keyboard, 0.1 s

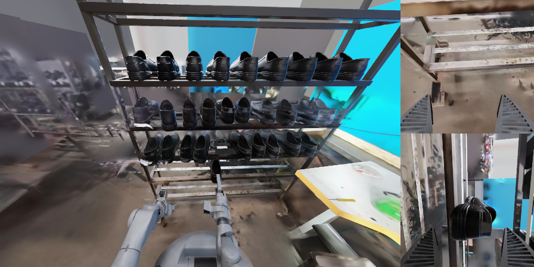R 121 707 477, 3 15 99, 1 -99 15, 119. L -209 840 393, 0 86 52, 100 1 -1, 119. Base. Camera 559, 0 54 84, 100 -1 0

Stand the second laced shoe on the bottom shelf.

R> d1 r4 s1
